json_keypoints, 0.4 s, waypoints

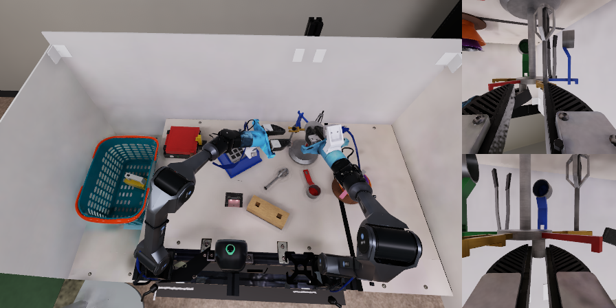R 451 -251 350, 92 23 -31, -24 97 0, 16. L 432 -145 328, 33 -88 -33, 94 35 2, 33. Camera -89 29 1077, 50 3 -86, 4 -100 -1
{"right": {"points": [339.9, -278.0, 386.9, 455.0, -268.4, 349.9, 446.4, -233.5, 349.8]}, "left": {"points": [391.7, -39.2, 367.7, 456.9, -135.7, 328.4, 406.8, -154.3, 327.3]}}

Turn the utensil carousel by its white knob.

{"right": {"points": [342.3, -274.8, 386.4, 456.9, -263.1, 348.7, 448.2, -229.6, 348.7]}, "left": {"points": [391.8, -39.2, 367.8, 457.3, -135.6, 328.5, 406.5, -154.4, 327.3]}}
